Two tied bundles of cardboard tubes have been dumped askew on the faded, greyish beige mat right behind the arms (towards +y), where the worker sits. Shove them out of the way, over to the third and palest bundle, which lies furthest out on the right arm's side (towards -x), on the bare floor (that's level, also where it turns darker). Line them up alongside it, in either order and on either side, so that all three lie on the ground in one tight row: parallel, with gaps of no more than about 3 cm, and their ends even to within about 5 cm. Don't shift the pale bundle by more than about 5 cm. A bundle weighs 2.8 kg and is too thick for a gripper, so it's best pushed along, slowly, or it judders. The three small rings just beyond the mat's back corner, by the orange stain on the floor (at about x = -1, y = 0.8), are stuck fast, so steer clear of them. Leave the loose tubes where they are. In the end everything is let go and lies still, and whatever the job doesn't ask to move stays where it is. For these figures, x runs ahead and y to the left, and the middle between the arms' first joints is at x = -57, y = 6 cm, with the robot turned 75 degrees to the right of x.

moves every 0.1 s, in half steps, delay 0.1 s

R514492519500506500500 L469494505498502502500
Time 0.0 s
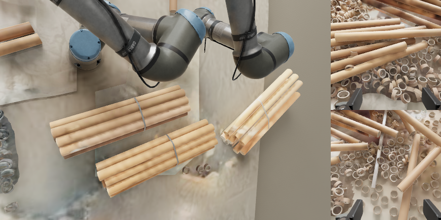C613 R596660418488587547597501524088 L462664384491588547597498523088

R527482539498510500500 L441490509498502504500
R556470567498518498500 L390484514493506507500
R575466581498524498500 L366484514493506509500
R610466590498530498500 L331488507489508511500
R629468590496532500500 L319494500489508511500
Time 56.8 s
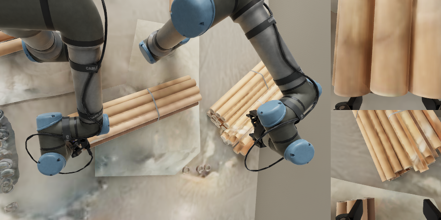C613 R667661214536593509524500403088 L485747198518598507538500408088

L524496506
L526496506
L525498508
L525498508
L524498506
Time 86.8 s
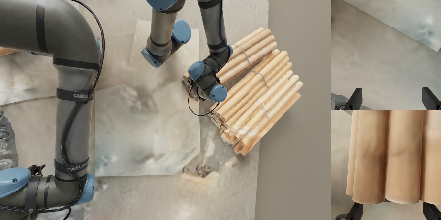C613 R640743257517598512556500417088 L465703170518598510547500412088

R523496510500498498500
R523496510
R523496508
R523496508
R523496508
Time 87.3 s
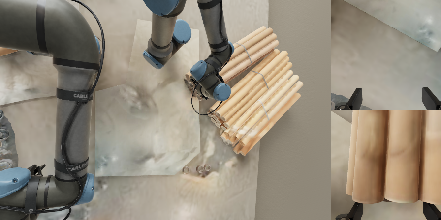C613 R644742259517598512557500418088 L465703170518598510547500412088

R525494510500498500500
R525494510
R517496508
R508498503
R504498500
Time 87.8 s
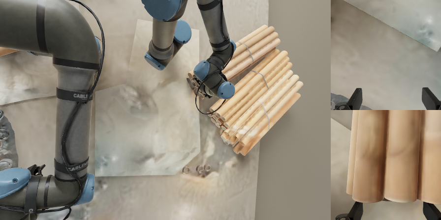C613 R648742260516598512557500418088 L465703170518598510547500412088

hold
R504498500
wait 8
R489482491
R476466480
R468426477
R474398482
R502384496500512504500
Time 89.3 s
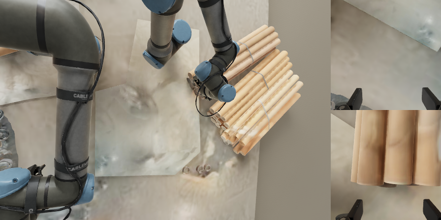C613 R644730257517598512557500418088 L465703170518598510547500412088

R527396508497524512500
R562440526494542520500
R577474535492552525500
R590500546488560523500
R592498550482562518500
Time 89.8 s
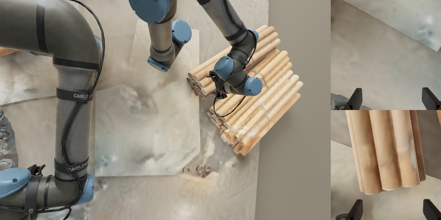C613 R654717261506600505533503406088 L465703170518598510547500412088

R591500558477562510500
R589498562476562504500
R586500572474560498500
R585500578472560494500
R583500588471558485500
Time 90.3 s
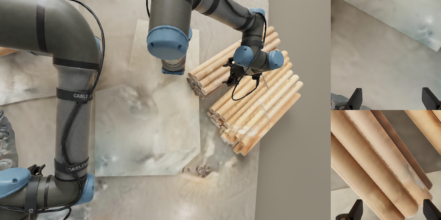C613 R675717275499599486484486402088 L465703170518598510547500412088

R580498592472556479500
R573500601477554470500
R569500607481554466500
R560514616488550459500
R554528619490548457500
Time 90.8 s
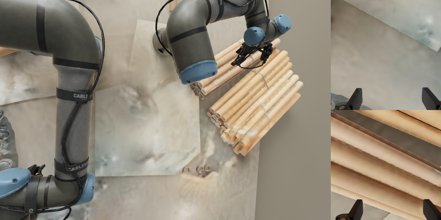C613 R692717298508594466440477423088 L465703170518598510547500412088

R544544614494542457500
R537546604498538460500
R525540579501526468500
R519530560500520476500
R509516529499510488500
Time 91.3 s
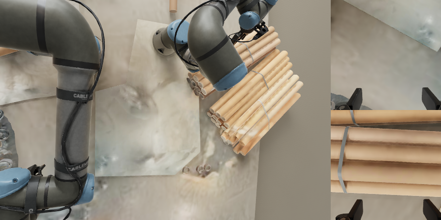C613 R702725320525588458416498446088 L465703170518598510547500412088

R503508512500504496500
hold
hold
hold
hold
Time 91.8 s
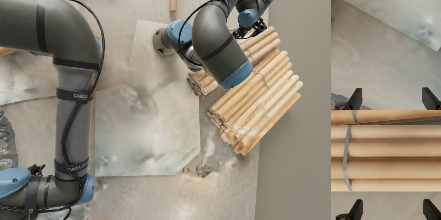C613 R702727323526587458415500448088 L465703170518598510547500412088

R500524500
R500546502
R502572500
R502580500
R504586496
R505586494498502500500
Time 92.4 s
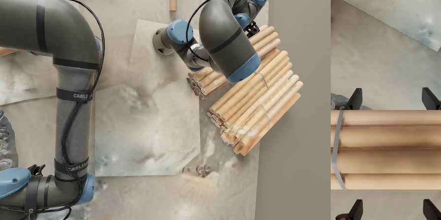C613 R703740323526587458415501448088 L465703170518598510547500412088

R505586490
R507586489
R510572483
R512558479
R512532475
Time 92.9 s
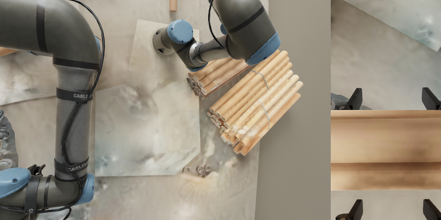C613 R705758321526587457414501449088 L465703170518598510547500412088

R512518475
R512502479
R509500485
R507496487500498500500
R507494487
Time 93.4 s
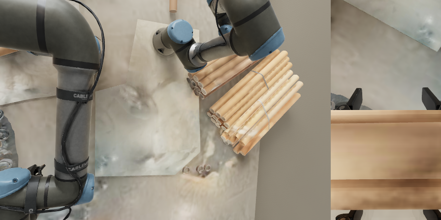C613 R707761316526587457414500449088 L465703170518598510547500412088

R508494483500494500500
R508494483
R510494483500494498500
R507492485
R509492485500494498500
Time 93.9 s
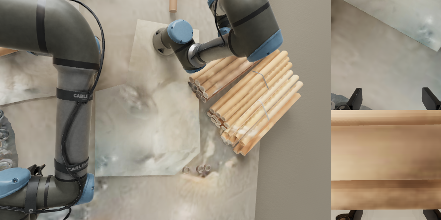C613 R708760313527587458416500446088 L465703170518598510547500412088

R509492485
R509492485500494498500
R509492485
R510492483500496498500
R510494483500496500500
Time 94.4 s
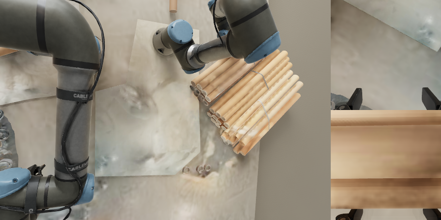C613 R709759309529587459418500442088 L465703170518598510547500412088

R509494491
R504496496
R504496500
R504498500
R504498500
R504498500
R504496500
R504496500
R504496500
R504496500
R504496500
R504498500
R504498500
R495496512
R486496523
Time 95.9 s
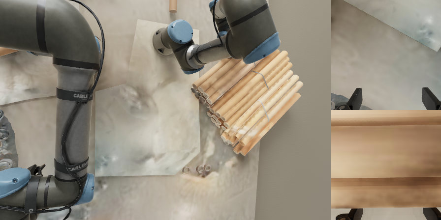C613 R710759308529587460419500441088 L465703170518598510547500412088

R477494532
R475494532
R477486530
R477480528
R484468521
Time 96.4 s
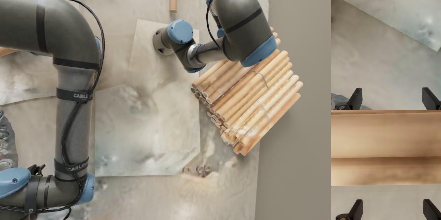C613 R705756314530587460419500441088 L465703170518598510547500412088

R491460515
R495438508
R495422508504500502500
R495392506511500507500
R496378504517500512500
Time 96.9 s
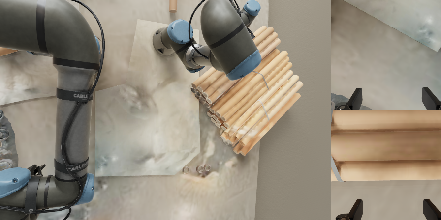C613 R703743317529588461419500441088 L465703170518598510547500412088

R500366496519500514500
R503366490519498516500
R513376463515496513500
R521386440509492511500
R528400416505492509500
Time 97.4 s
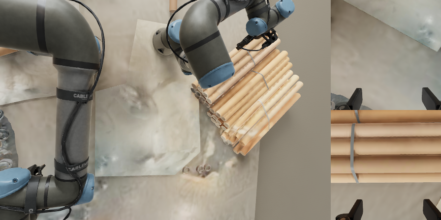C613 R705713313520594474420500440088 L465703170518598510547500412088

R526404410503490506500
R519410403504492504500
R513412401504490504500
R505414398504490504500
R499414398504490502500
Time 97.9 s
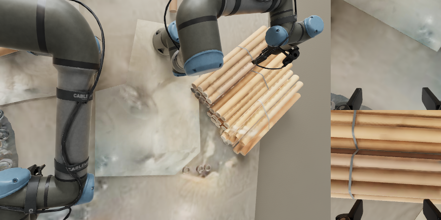C613 R710689289517596478425499434088 L465703170518598510547500412088

R491414397504490500500
R487416396502490500500
R477416396502490500500
R471418397500490500500
R466424405500492498500
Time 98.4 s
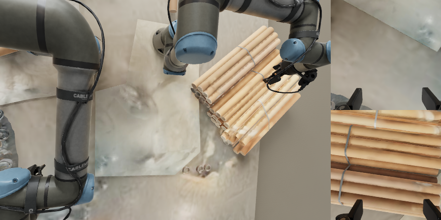C613 R707671268519596481430500428088 L465703170518598510547500412088

R468432413500492498500
R474448435500494498500
R480460452
R490482477
R497492490
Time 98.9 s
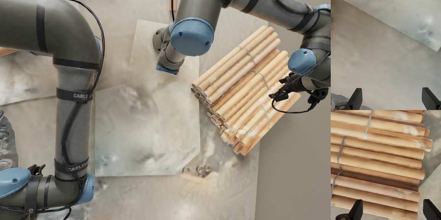C613 R700658252521596482434501425088 L465703170518598510547500412088

hold
hold
hold
hold
hold
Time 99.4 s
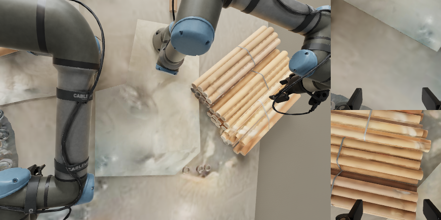C613 R700658251521596482434501425088 L465703170518598510547500412088

hold
hold
hold
hold
hold
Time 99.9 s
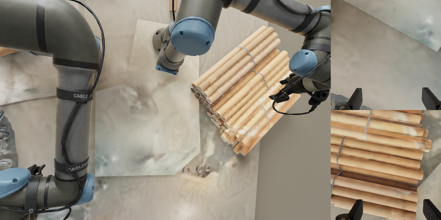C613 R700658251521596482434501425088 L465703170518598510547500412088

hold
hold
hold
hold
hold
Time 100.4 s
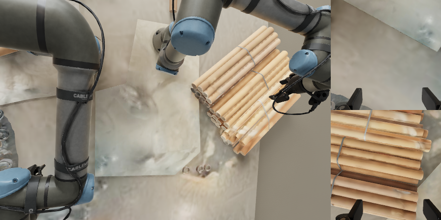C613 R700658251521596482434501425088 L465703170518598510547500412088

done
